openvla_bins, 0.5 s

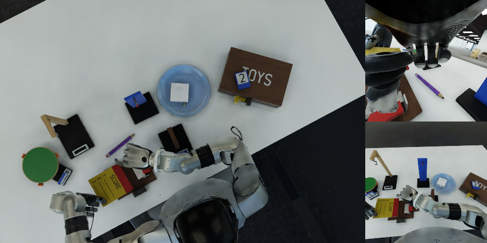R -156 120 1267, -25 11 96, 95 20 22, 80, tips -15 -45 139, -18 -143 132, 5 -76 88, 19 -80 86, 30 -85 75. L -240 247 1249, 96 3 29, -29 19 94, 6, tips 1 85 131, -2 105 130, 7 79 84, 22 81 85, 36 82 77. Camera 1339, 0 -7 -100

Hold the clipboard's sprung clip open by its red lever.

127 128 128 128 128 128 253 128 128 128 128 128 128 128 128 128 128 128 128 128 128 128 134 126 140 127 128 133 0 128 128 128 128 128 128 128 128 128 128 128 128 128 128 128
